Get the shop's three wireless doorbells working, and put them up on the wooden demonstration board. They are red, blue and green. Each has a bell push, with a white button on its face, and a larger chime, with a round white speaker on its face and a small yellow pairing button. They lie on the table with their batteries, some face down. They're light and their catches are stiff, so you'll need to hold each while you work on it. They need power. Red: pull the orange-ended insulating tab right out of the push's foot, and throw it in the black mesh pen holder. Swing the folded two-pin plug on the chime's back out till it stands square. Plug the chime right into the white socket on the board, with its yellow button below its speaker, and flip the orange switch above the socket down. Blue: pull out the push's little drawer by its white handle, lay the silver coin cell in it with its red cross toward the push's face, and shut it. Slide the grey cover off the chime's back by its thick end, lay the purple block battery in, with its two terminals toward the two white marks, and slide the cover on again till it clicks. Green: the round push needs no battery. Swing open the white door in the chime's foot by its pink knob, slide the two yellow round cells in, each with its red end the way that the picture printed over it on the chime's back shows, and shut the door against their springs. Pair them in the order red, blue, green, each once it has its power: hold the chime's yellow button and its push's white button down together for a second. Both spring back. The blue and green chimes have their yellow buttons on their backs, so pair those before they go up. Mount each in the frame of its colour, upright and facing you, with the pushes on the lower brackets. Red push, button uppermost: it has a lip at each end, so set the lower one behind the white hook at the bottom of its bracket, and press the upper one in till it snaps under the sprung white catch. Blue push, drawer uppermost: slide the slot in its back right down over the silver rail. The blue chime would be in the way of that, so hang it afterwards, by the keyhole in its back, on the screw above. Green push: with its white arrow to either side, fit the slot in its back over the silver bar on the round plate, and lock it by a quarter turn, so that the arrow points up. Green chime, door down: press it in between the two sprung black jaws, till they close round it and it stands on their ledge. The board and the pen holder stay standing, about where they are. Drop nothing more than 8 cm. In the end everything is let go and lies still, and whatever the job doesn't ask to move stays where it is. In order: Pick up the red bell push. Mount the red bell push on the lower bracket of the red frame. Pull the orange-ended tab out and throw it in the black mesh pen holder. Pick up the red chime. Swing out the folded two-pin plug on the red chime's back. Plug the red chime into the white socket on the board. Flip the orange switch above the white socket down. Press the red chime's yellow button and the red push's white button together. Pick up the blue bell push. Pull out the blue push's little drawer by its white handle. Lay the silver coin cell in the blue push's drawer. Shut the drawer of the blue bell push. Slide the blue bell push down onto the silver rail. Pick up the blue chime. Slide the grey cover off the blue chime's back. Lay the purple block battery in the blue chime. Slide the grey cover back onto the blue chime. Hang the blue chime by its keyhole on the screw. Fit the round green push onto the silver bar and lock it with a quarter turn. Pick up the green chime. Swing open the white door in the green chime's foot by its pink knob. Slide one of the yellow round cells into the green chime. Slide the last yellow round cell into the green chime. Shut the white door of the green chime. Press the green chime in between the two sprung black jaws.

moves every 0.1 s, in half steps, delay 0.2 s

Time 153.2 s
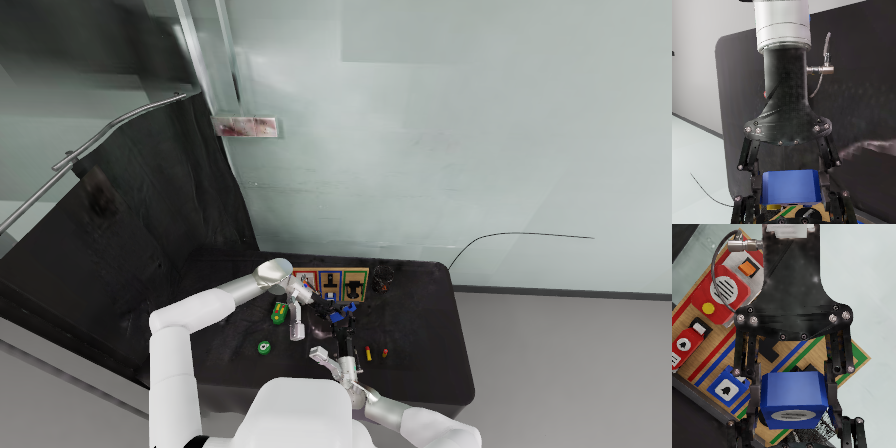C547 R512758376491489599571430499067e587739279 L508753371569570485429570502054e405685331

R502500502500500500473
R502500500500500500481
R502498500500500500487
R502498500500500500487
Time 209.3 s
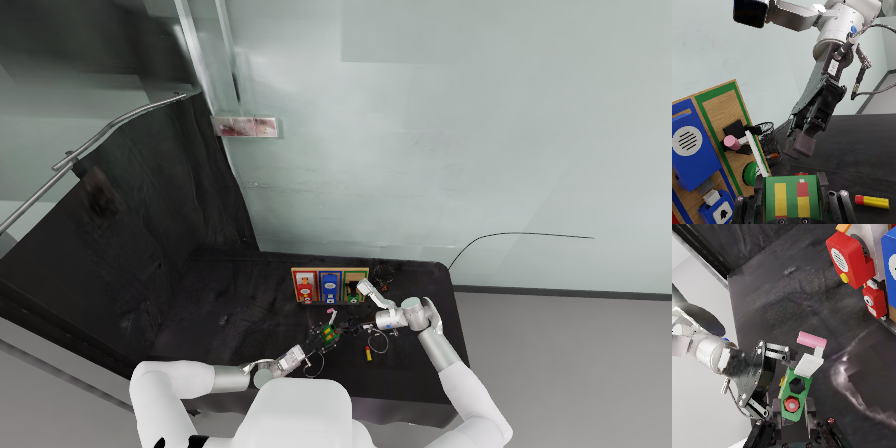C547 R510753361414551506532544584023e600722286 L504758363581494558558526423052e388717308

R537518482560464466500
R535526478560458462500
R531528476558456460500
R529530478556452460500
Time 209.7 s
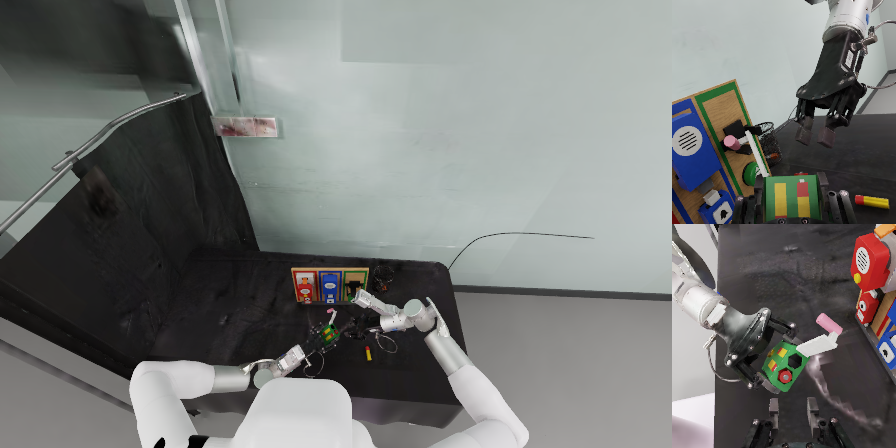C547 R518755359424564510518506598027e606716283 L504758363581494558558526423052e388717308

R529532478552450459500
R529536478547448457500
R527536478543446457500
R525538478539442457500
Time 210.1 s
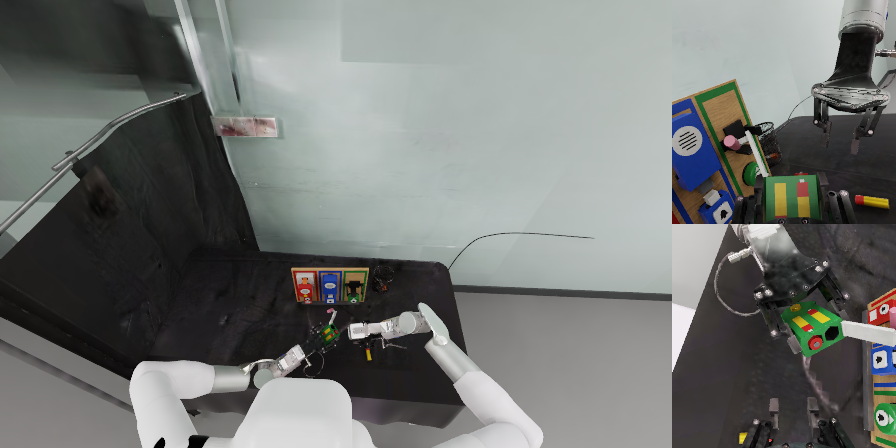C547 R525762356441579516479466592027e610710281 L504758363581494558558526423052e388717308

R525538478537440456500
R525540478531438456500e503480512
R523540477527438454500e501482516
R527542480525436452500
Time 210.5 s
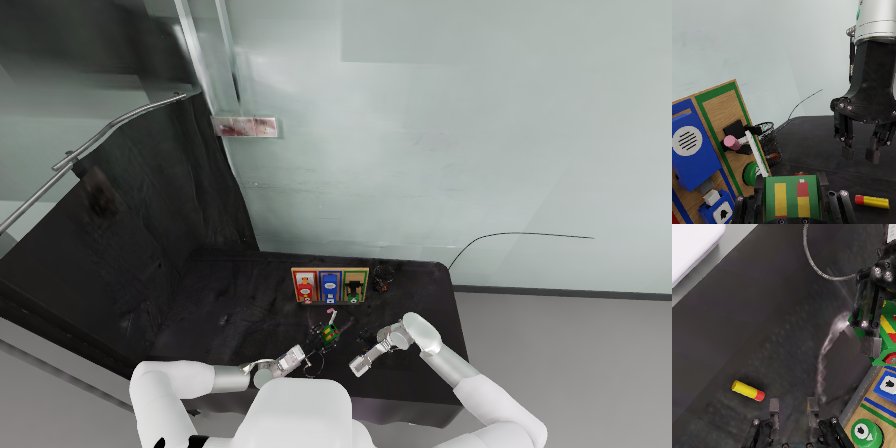C547 R531769353461590521433457561027e611707282 L504758363581494558558526423052e388717308

R521544479519434453500
R519546481513436455500
R517548483511438457500
R511542489506458470500
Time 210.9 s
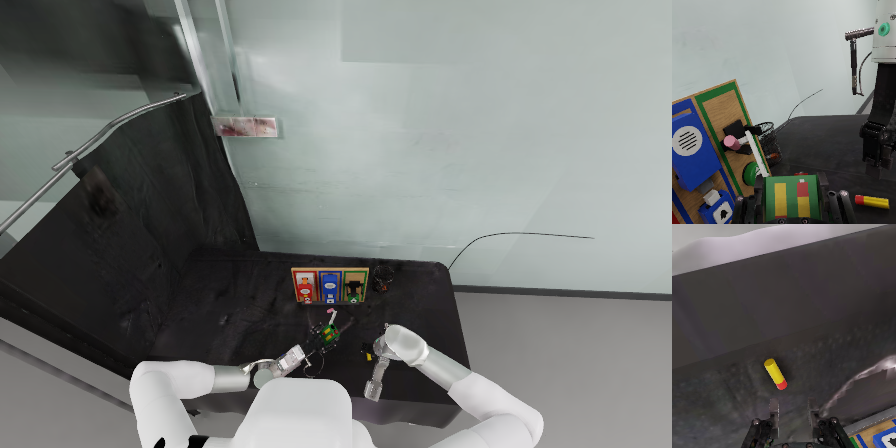C547 R537778350484596524403480516027e610706285 L504758363581494558558526423052e388717308

R503534490501474482500e489496523
R502518498499488490500e495492516
R502506500
hold
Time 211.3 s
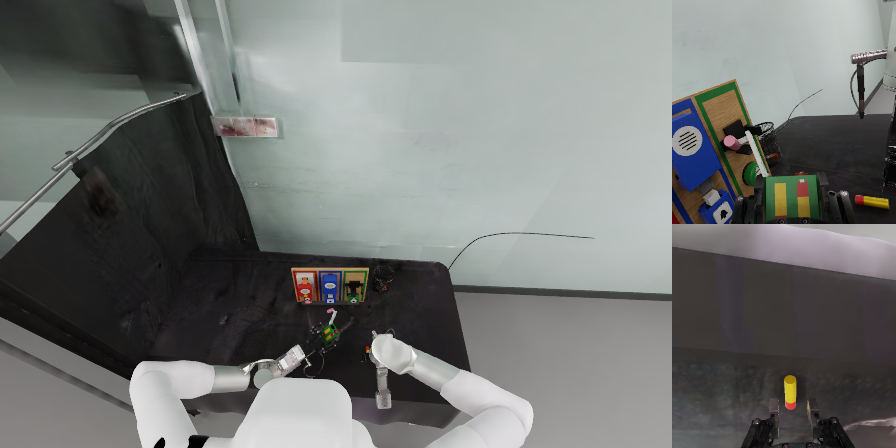C547 R539785348496597525401499488027e607707289 L504758363581494558558526423052e388717308

hold
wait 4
R498518504
R499538510
R499550510
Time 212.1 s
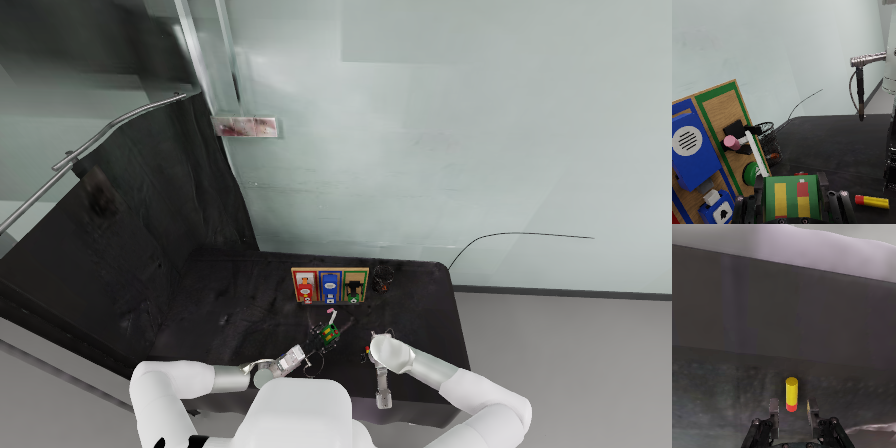C547 R539786349497597525401500487027e607707290 L504758363581494558558526423052e388717308

R498550508
R498536504
R500524500
R500512500
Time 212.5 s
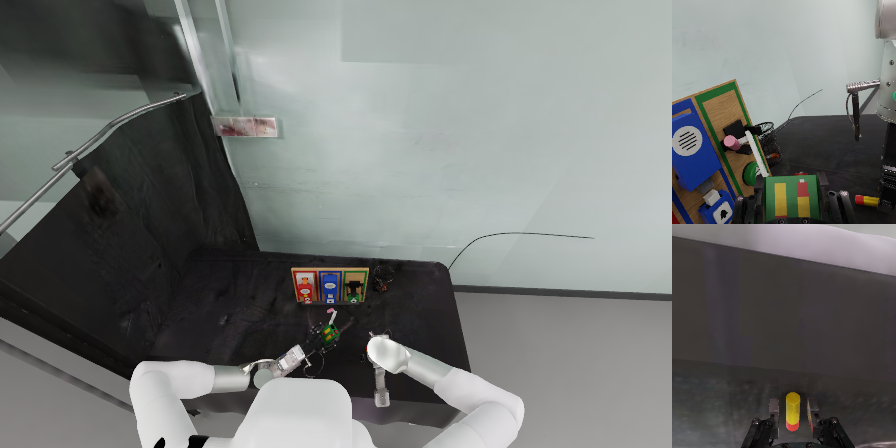C547 R539794351497597525401500487027e605710292 L504758363581494558558526423052e388717308

R500506498
R500502498502500502473
R500502498502500502473
R502502496500500500483e502492504
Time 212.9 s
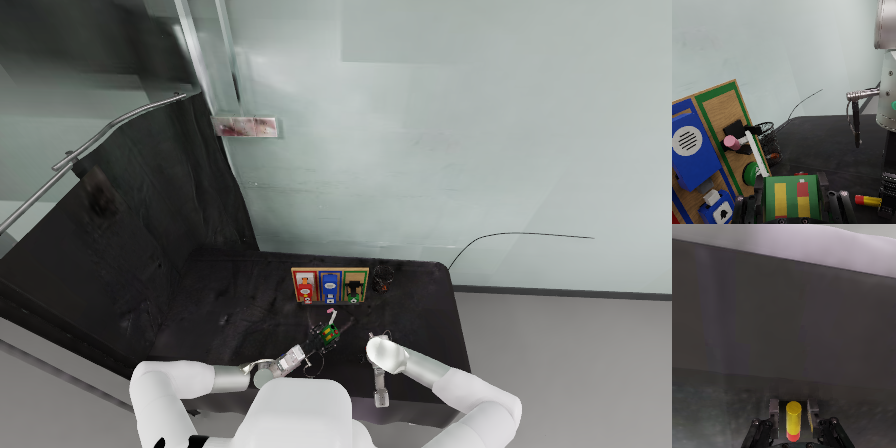C547 R539796351497597525401500487022e604711292 L504758363581494558558526423052e388717308

R500502498500500500488e500494506
R500502498500500500488
R500502498500500500488
R500488498
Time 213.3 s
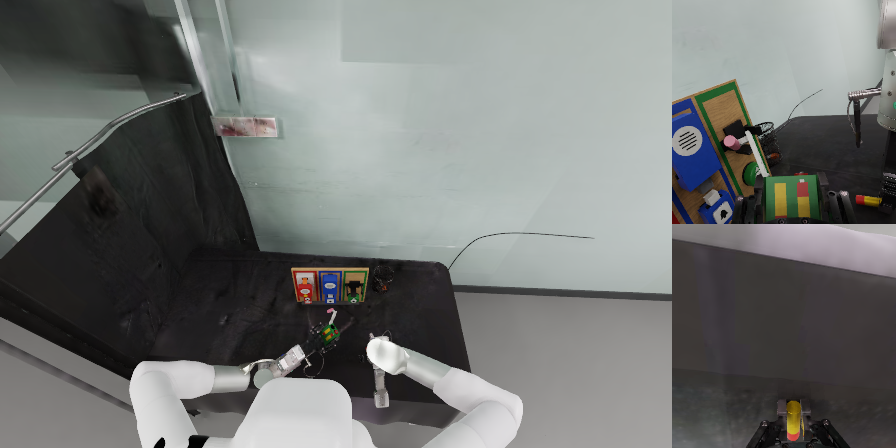C547 R539796351497597526401500487013e604710292 L504758363581494558558526423052e388717308

R500474498
R500450504
R501432510
R499452512
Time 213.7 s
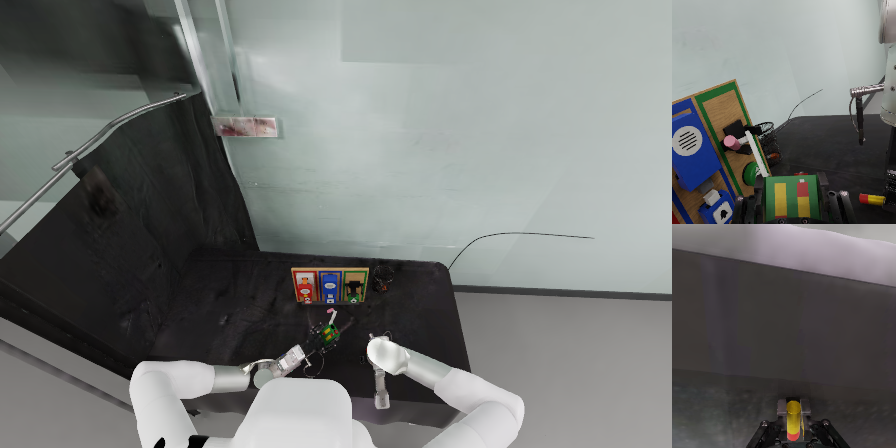C547 R539793350497597524401500487013e605709292 L504758363581494558558526423052e388717308

R499478512
R500494506
R500494506
R500494506
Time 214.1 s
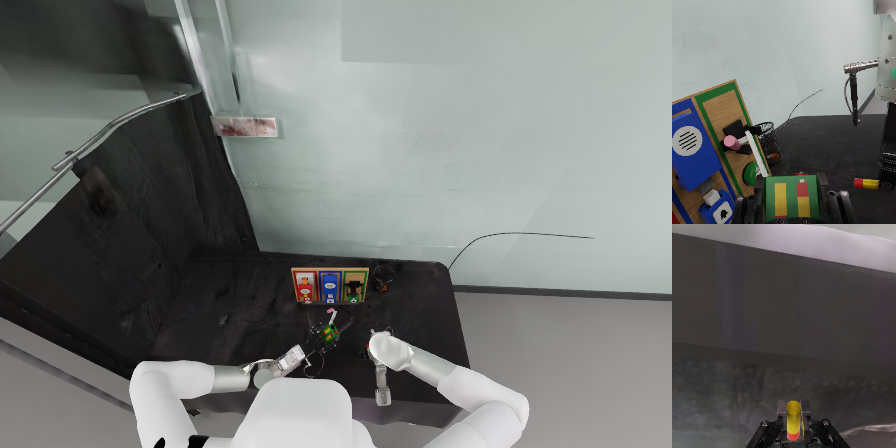C547 R539787350497597525401500487013e606706292 L504758363581494558558526423052e388717308

R500496502
hold
hold
hold
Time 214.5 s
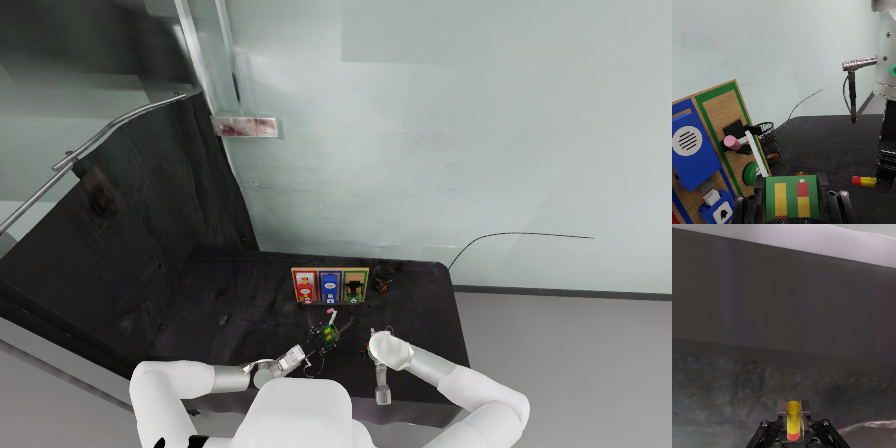C547 R539786351497597526401500487013e606706292 L504758363581494558558526423052e388717308

R493480518498508506490 L487492509502484494490
R486462537497514512490 L475484516501468488490
R469434574498530526490 L467474518501450478490
R452422591494546538490 L459462525500436470490
R440416596489556547490 L459462525502434466490
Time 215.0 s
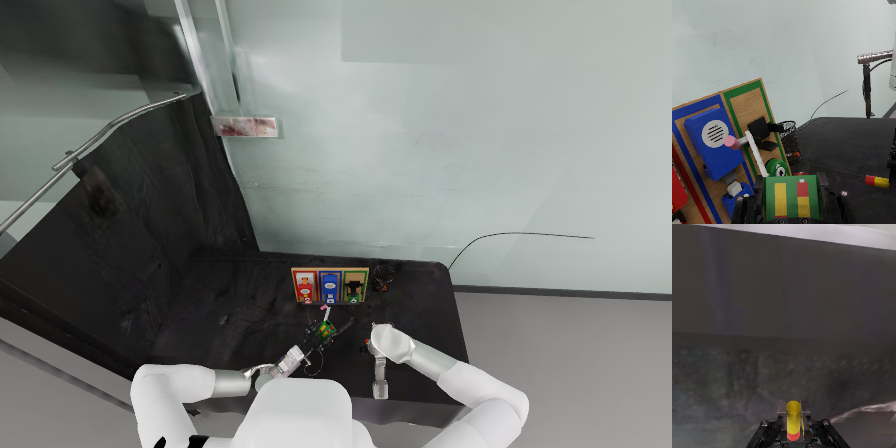C547 R537782355491597523400492495013e605705294 L499756367569489572572524435052e389721306

R435418588481560549490e473482544 L459462525504434466490e571588454
R433422580475560550490e471480544 L459466525504434468490e583592443
R434424574473558550490 L453472525504434468490
R432430562467556550490 L471478518505454476490
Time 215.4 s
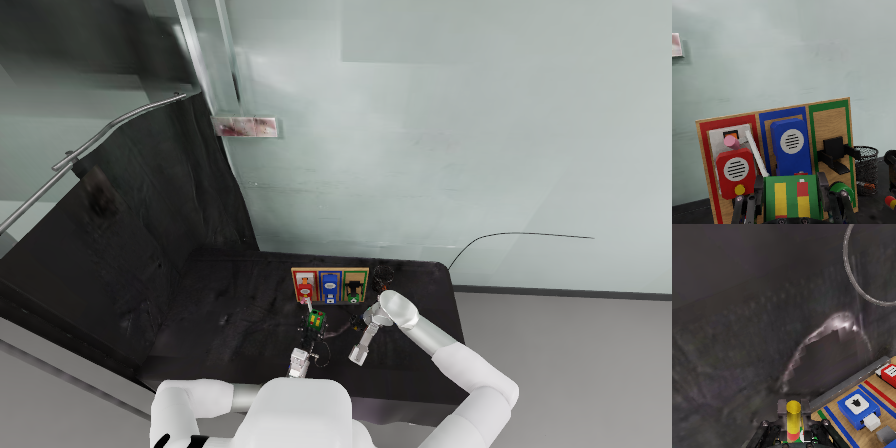C547 R523766371467593519415462537013e600704301 L488747373523475594597506477052e400734300

R431432554461556549490 L477496511499470482490
R431436544455552547490 L488500505500486492490
R428440537451548547490e462500532 Le521518459
R428442529447546545490e462498530 Le515516457
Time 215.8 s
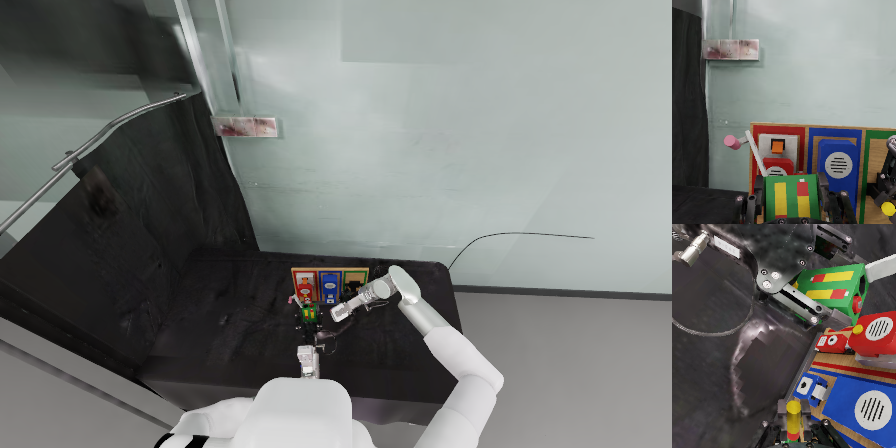C547 R509752382443581515455454577013e593704309 L482743376492471595599492506052e414747287

R433444524444542542490 L498506498
R429442514440538542490
R428448506436536542490 Le514510469
R429454488436530538490 Le519514457
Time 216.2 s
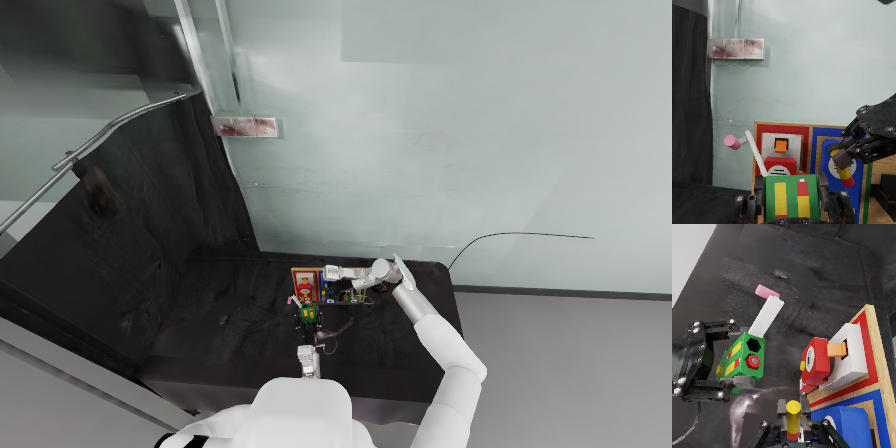C547 R494739387423563507495483598013e585705314 L482744376490471595599491507052e417750281

R432462474436524536490 L496506498
R452480467456514527490
R472498466475508516490 Le521510459
R489502479488504507490e507514490 Le521510459
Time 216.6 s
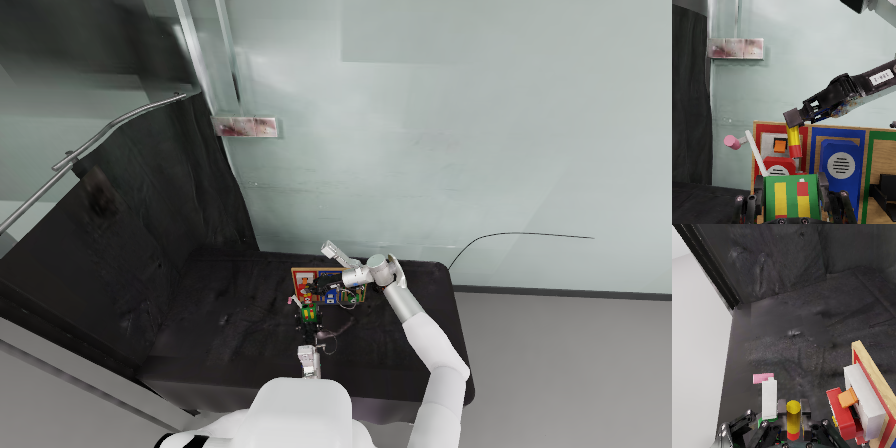C547 R480730384410543501514528595013e579711315 L482744376490471595599491507052e419751277

R498502492e506500498 L496506498
hold
hold
hold
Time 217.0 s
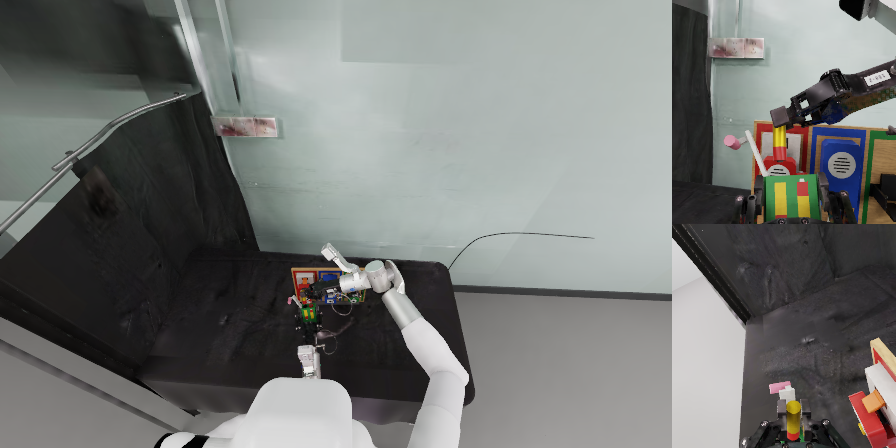C547 R478730380408539500515536592013e579715314 L482744376490472595599491507052e421752274

hold
hold
hold
hold
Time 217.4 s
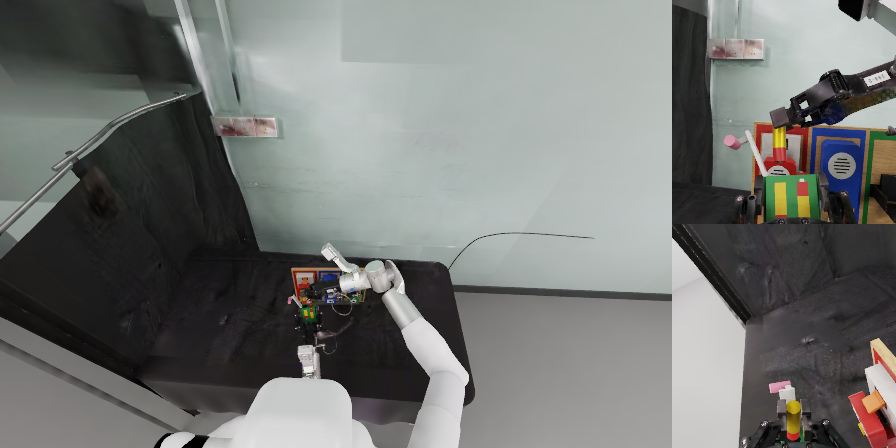C547 R478730380408539500515536592013e579715314 L482744376490471595599491507052e421752273

hold
R502506496
R502514494500500498490
R502518492
R500516492
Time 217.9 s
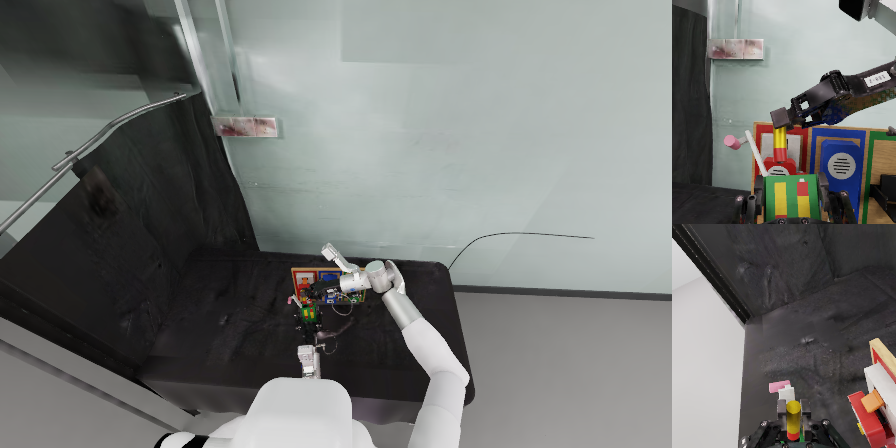C547 R478730380408539500515536592013e579715313 L482744376491471595599491507052e421752273

R502514494
R502514494
R502520492
R501524488
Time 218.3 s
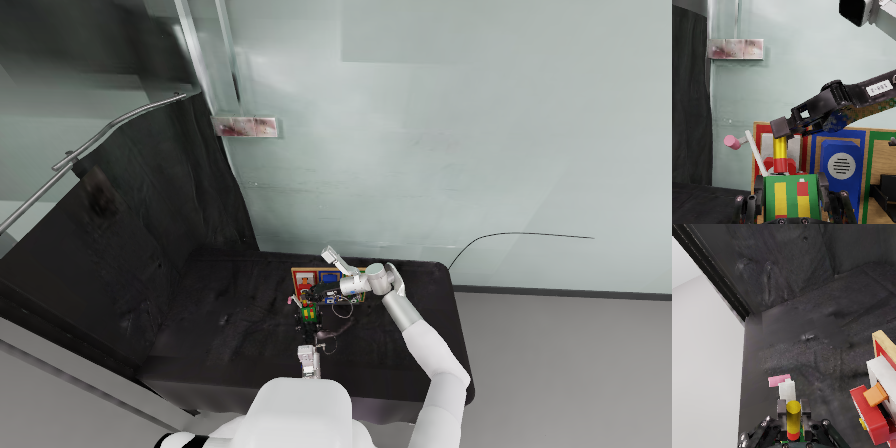C547 R479732379408539500516536592013e580716312 L482744376491471595599491507052e421752273

R501526488
R501522490
R502518492
R502518492
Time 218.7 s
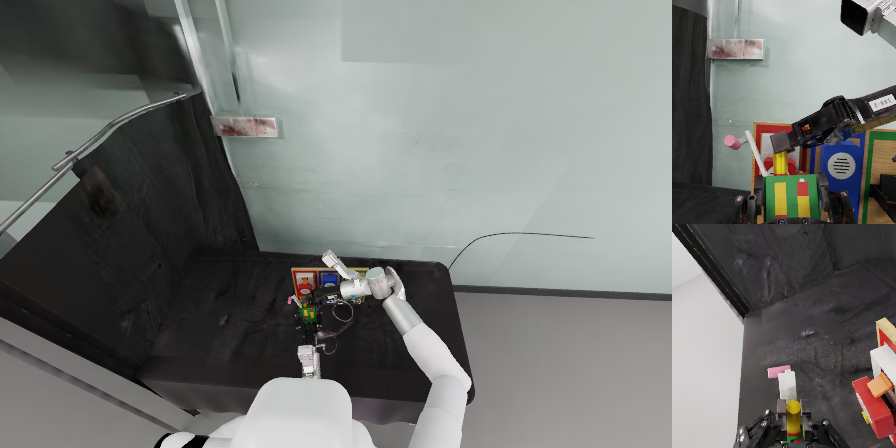C547 R479736378408539500516536592013e580717311 L482744376491471595599491507052e421752273

R502518492
R502520492
R502514494
R500508496
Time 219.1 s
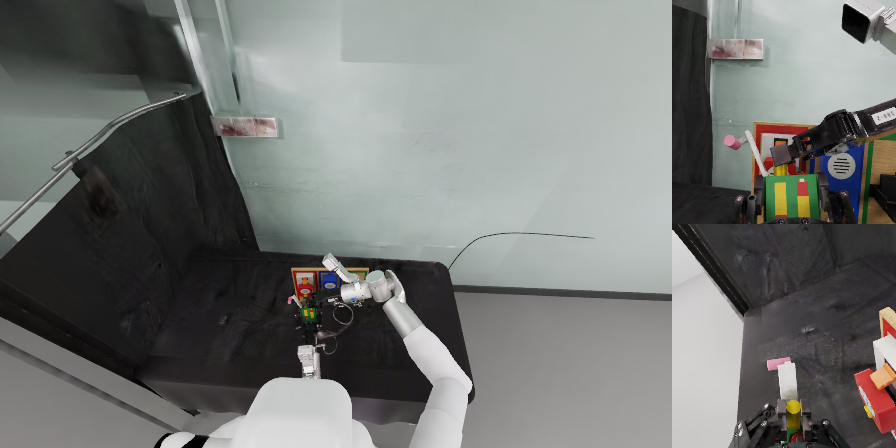C547 R479739377408539500516536592013e581718310 L482744376491471595599491507052e421752273

R500504498
R500504498
R500504498
R500504498
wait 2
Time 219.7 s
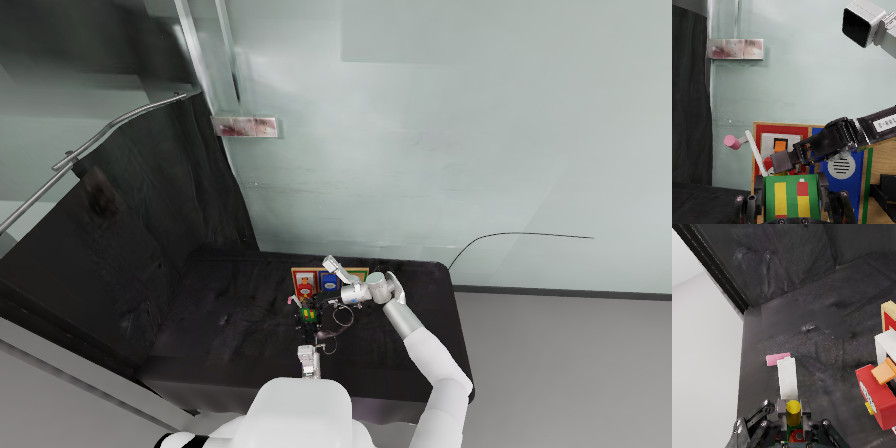C547 R479740376408539500516536592013e581719309 L482744376491471595599491507052e421752273

hold
R500500500500500500514
R500500500500500500510
R500500500500500500508
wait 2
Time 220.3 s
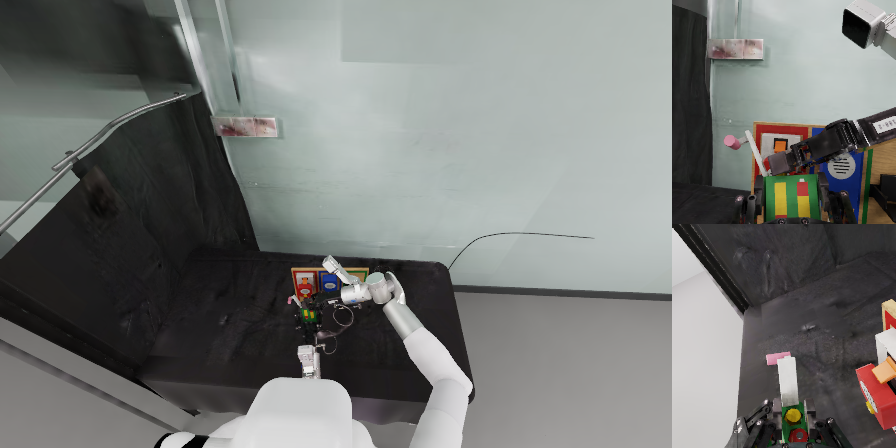C547 R479740376408539500516536592022e581719309 L482744376491471595599491507052e421752273

hold
R498494502
R498488504
R497476510
R495466514
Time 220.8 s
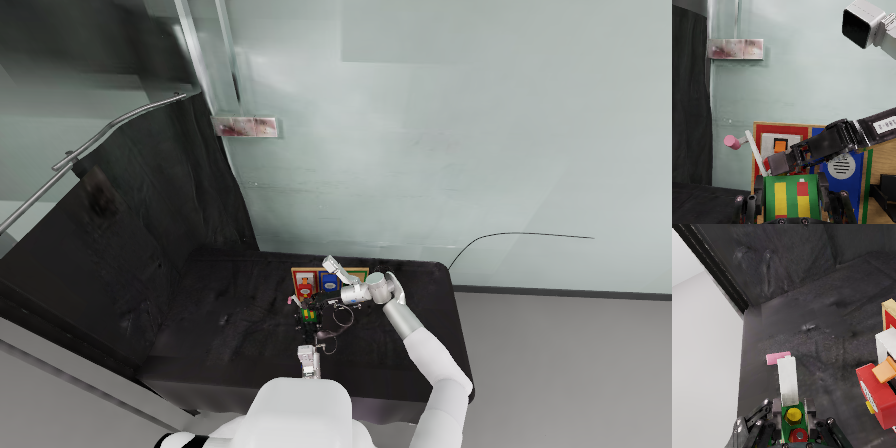C547 R479740376408540500516536592022e581719310 L482744376491471595599491507052e421752273

R497474510
R498486504
R500496502
R500496502
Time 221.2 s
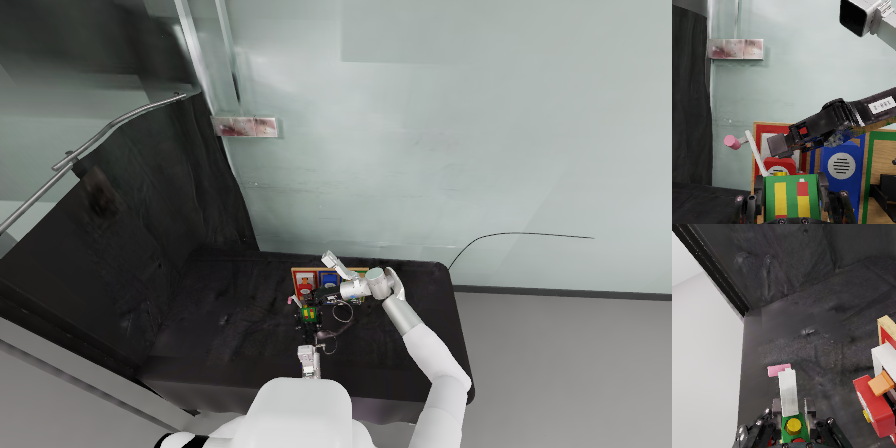C547 R479736378408540500516536592022e580717311 L482744376491471595599491507052e421752273

R500496502
R500496502
R500496500
hold
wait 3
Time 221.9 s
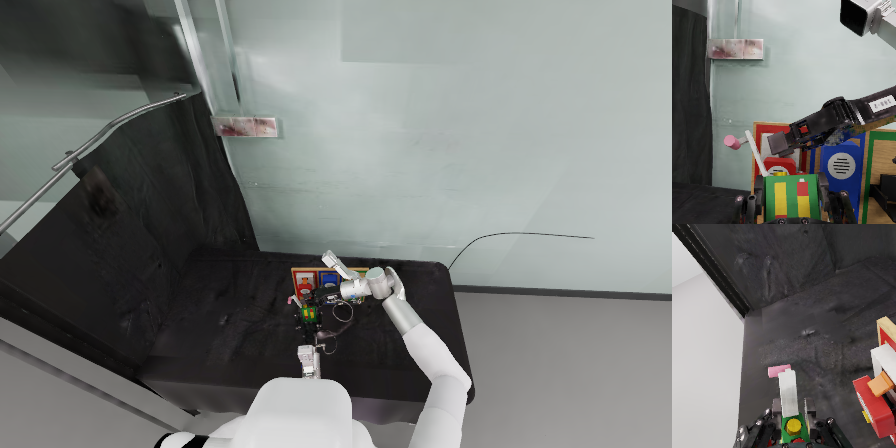C547 R479736378408539500516536592022e581717311 L482744376491471595599491507052e419752272

R520492497514496495500 L476500497497506508490
R542484491525494488500 L454498495491512515490
R561496484547486479500 L441512486482526533490e374462464
R571512476562476470500 L448522475477540548490e344432466
R572524471564472466500 L468536468479546553490
R566526472562470466500 L496538468483550555490
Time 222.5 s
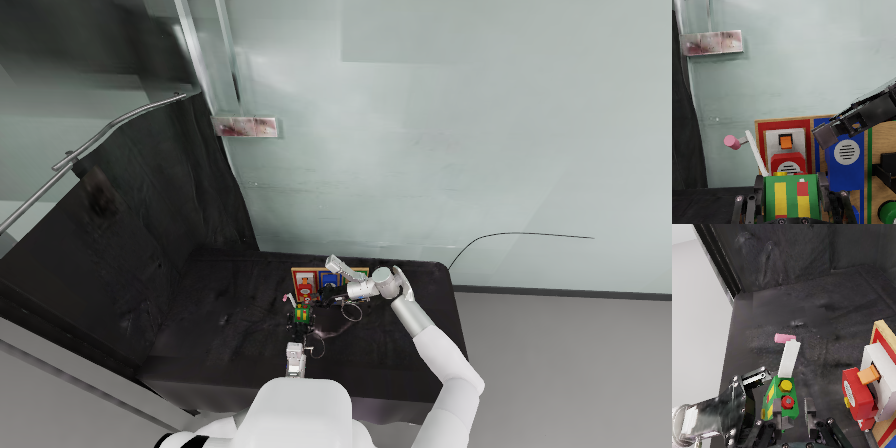C547 R488734376413548504511510599022e588713308 L476745374509480598599507492052e404747269

R562534472558466464500 L528548466487552553490
R560538472556464462500 L544550467489554551490
R555540475552462463500 L568556468493554547490
R548542473548462463500 L580554473498552540490
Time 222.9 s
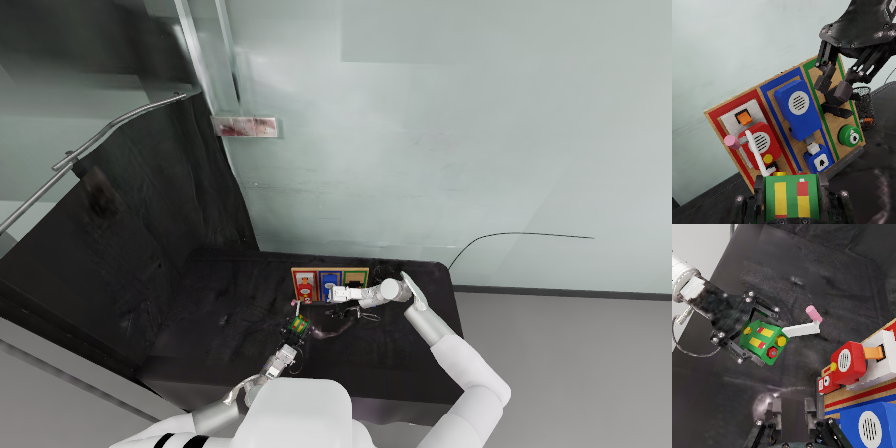C547 R501740371425565512485466593022e599707302 L478754368548503588581539455052e382732270

R529536482532472472500 L589550476500542530490
R513530487519482483500 L589544484499532524490
R504518494508492494500 L571528490501520512490
R502508496 L548514497500510506490
